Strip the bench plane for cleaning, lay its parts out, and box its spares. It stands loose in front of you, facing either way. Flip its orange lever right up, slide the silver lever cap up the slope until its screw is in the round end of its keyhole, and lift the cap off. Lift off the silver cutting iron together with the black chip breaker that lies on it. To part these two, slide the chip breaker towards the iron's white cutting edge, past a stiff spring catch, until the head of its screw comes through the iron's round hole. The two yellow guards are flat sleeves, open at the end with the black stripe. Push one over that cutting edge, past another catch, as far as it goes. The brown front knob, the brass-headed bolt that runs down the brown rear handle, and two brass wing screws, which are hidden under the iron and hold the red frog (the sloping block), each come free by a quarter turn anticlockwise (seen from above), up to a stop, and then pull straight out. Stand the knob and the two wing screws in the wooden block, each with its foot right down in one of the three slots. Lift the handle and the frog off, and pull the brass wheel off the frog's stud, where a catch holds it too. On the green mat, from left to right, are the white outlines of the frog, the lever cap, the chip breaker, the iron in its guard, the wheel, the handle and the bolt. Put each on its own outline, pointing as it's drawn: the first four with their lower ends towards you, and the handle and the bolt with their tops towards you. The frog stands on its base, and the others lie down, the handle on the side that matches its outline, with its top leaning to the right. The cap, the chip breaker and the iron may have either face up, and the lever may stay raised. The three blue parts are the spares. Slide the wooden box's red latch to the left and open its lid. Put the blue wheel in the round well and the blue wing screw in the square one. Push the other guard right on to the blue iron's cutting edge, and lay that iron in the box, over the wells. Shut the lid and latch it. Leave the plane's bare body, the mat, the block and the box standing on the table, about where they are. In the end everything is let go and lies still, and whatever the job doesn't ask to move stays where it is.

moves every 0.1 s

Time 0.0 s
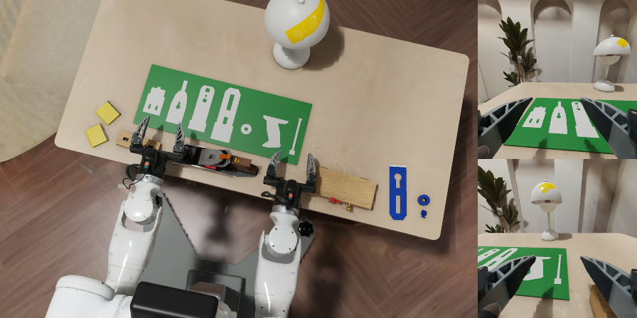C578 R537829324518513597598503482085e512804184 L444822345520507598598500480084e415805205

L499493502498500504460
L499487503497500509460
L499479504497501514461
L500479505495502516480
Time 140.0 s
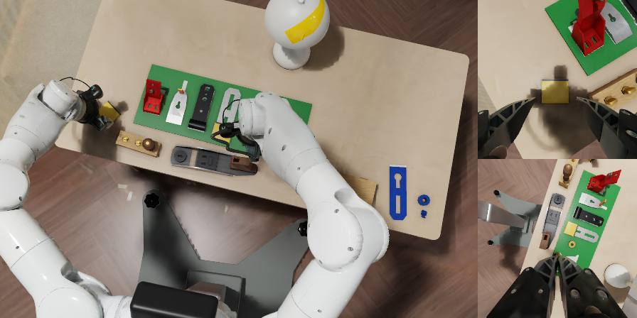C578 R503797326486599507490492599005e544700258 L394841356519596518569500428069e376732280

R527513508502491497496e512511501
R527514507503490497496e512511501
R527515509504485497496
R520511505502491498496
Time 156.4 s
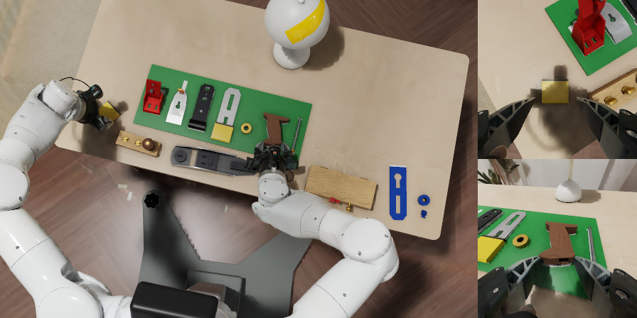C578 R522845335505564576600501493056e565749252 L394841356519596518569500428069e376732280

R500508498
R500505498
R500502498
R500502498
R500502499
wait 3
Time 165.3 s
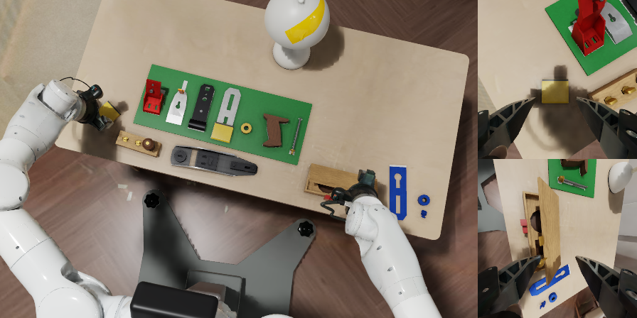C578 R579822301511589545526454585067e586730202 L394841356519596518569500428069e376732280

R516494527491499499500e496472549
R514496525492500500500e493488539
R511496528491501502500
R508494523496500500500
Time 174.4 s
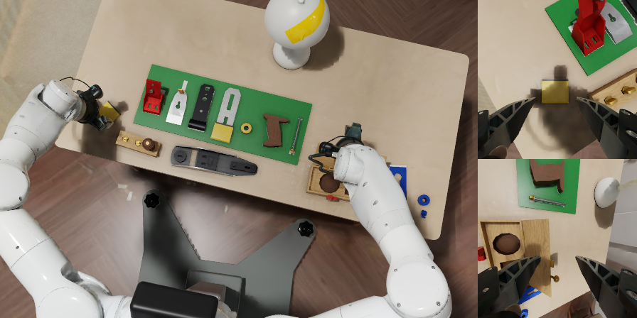C578 R571816325509590542522457588067e579719230 L394841356519596518569500428069e376732280

R525497479499509505500
R528503479499509504500
R531507479499510504500
R519504488499506503500
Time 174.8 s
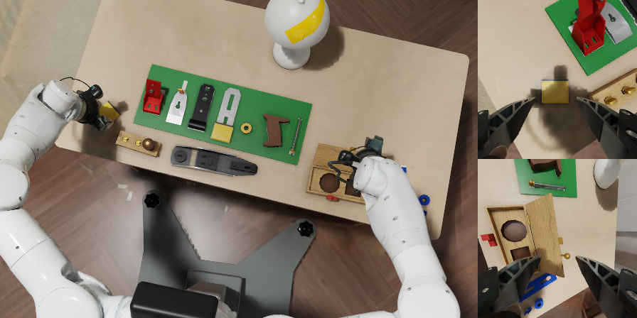C578 R582817317508591540536460585067e583722221 L394841356519596518569500428069e376732280

R519505489499507503500e505510487
R525508485500509504500e506513484
R531512481499511505500
R530512481499512506500
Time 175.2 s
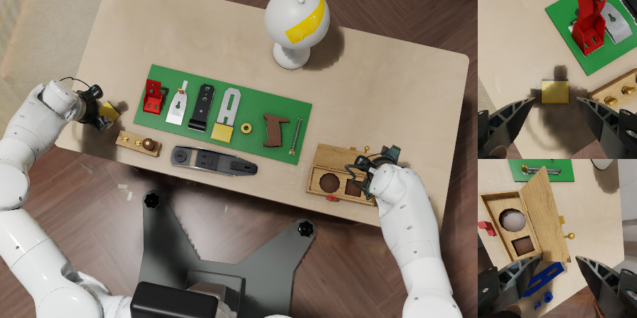C578 R592820312508592538549463579067e585725216 L394841356519596518569500428069e376732280

R530512481499514506500
R525511484498512505500
R525511485498512505500
R528513484499515506500
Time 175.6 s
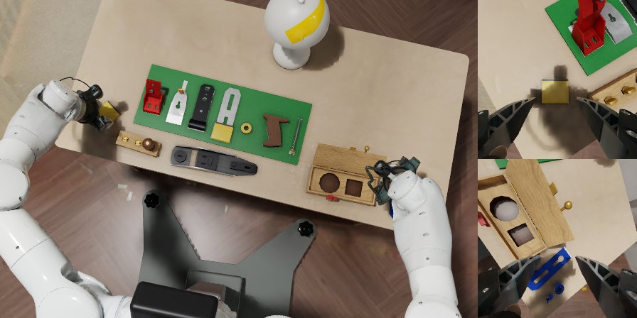C578 R602824305507593535566469569067e586728213 L394841356519596518569500428069e376732280

R520509488499511504500
R519508489499511504500
R522509488499515506500
R527513484498517506500
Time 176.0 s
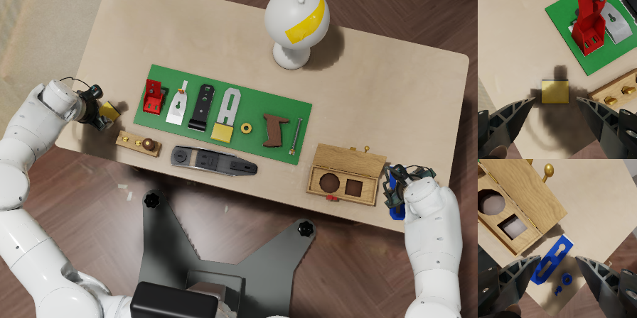C578 R611828300506594533580476555067e586730213 L394841356519596518569500428069e376732280

R526512485498517506500
R524511487497518506500
R523510487497518506500
R520510488498517506500e500511504
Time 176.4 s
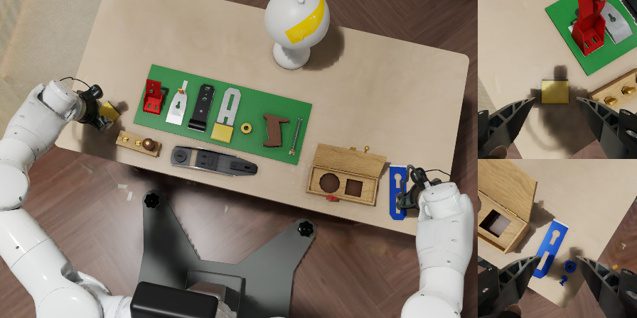C578 R620832295505596529593485533067e586732216 L394841356519596518569500428069e376732280

R520510488498517505500e500511504
R518510489498518506500
R517508490498517505500
R512505493498510502500
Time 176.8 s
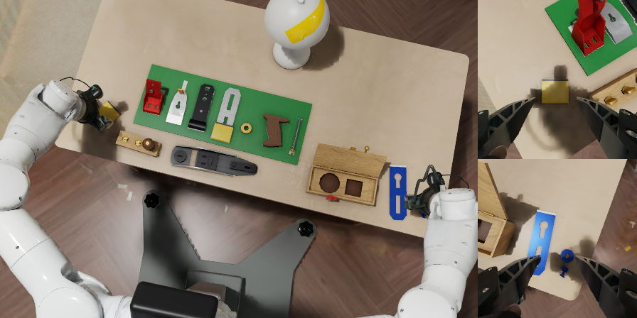C578 R627836291504597525599493510067e585735218 L394841356519596518569500428069e376732280

R510505495498508502500
R508504496499510503500
R509504494499510502500
R507504495499507502500
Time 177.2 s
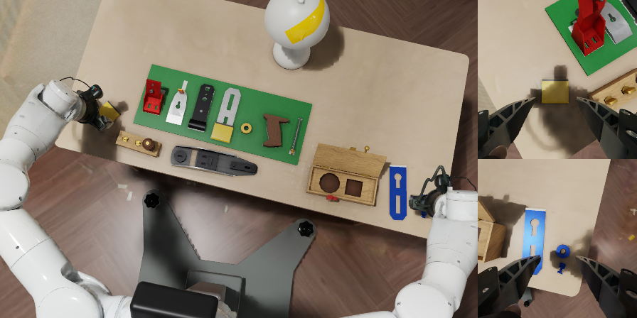C578 R630837290504597523600497498067e585737220 L394841356519596518569500428069e376732280

R506503497499506502500
R506503496499507502500
R506503496499507502500
R506504496499507502500
